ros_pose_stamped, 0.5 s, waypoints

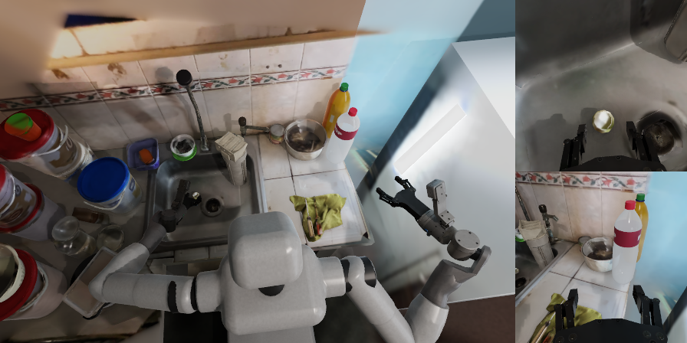R 262 -423 477, 89 40 -24, 41 -91 1, 72. L 493 303 56, 70 -25 -67, -34 -94 0, 54. Camera -101 22 1325, 48 -3 -88, -11 -99 -2
right_pose: {position: {x: 0.2617, y: -0.4232, z: 0.4766}, orientation: {x: -0.771, y: -0.166, z: -0.602, w: 0.127}}
right_gripper: {position: 0.0724}
left_pose: {position: {x: 0.4930, y: 0.3030, z: 0.0557}, orientation: {x: 0.900, y: -0.157, z: 0.401, w: 0.069}}
left_gripper: {position: 0.0536}

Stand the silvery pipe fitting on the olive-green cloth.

left_pose: {position: {x: 0.5163, y: 0.2989, z: 0.0170}, orientation: {x: 0.900, y: -0.157, z: 0.402, w: 0.068}}
left_gripper: {position: 0.0542}
